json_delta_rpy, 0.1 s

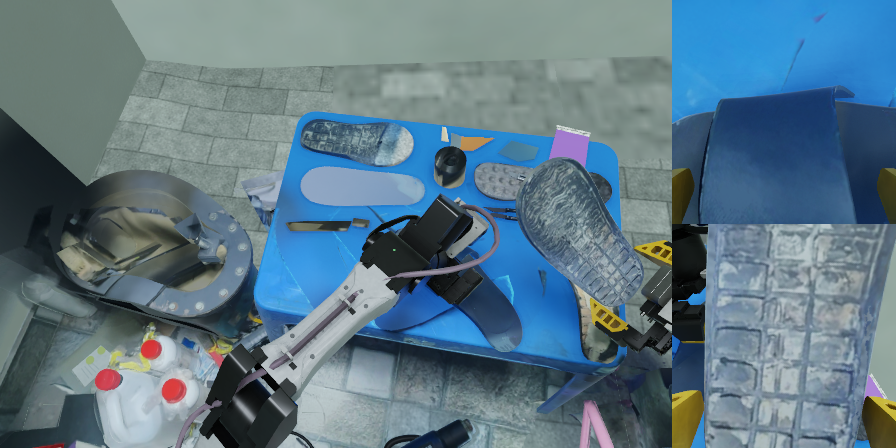R 360 -328 389, 72 61 -32, 69 -61 39, 82. L 453 -128 222, 35 -39 -85, -74 -67 1, 93. Camera 151 -8 1030, 41 8 -91, 3 -100 -7

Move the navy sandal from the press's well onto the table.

{"right": {"grip": 0.80}, "left": {"position": {"x": 0.1, "y": -0.5, "z": 6.5}, "rotation": {"roll": -0.4, "pitch": -0.4, "yaw": 0.0}, "grip": 1.00}}
